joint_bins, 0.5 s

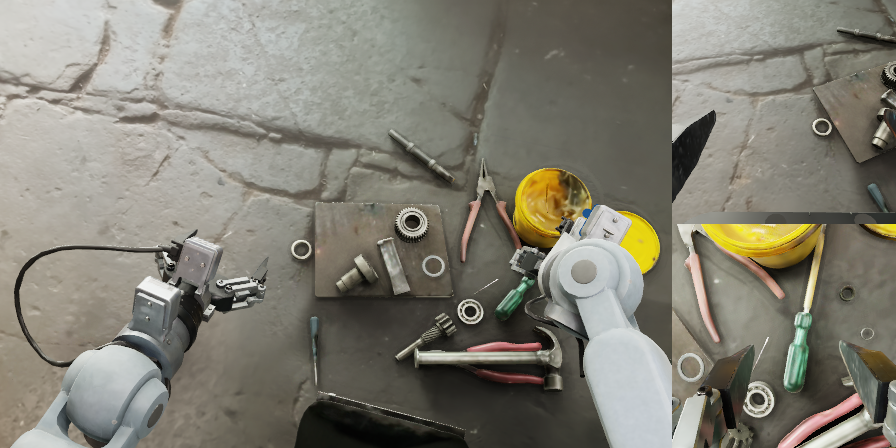R joints -43 64 -3 81 90 -41 55, 523 -204 108, 34 4 -94, -26 -96 -13, 59. L joints 91 -70 -25 -114 -16 27 -6, 426 215 218, 81 -10 -57, -13 -99 -2, 101. Camera 109 -4 1187, 36 9 -93, 24 -97 0

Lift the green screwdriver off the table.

161 142 113 85 172 136 164 109 128 128 128 128 128 128 128 255
